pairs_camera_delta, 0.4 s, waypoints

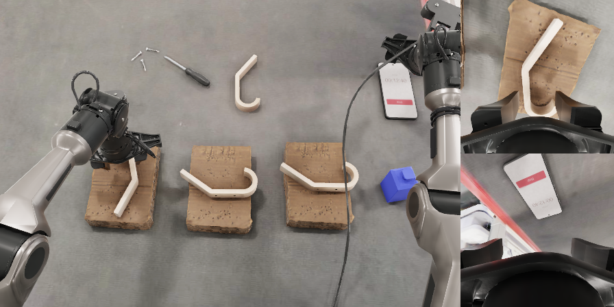R 390 -191 898, 23 -8 97, -90 -39 19, 85. L -217 15 871, -10 36 93, -97 17 -17, 51. Camera 868, 0 -47 -88

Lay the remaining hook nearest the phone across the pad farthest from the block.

R: position x=-1 y=-2 z=+0 rotation rx=+0.5 ry=-0.2 rz=-0.4 grip=+1 | L: position x=+13 y=+1 z=+8 rotation rx=+1.6 ry=+2.3 rz=-2.8 grip=-1
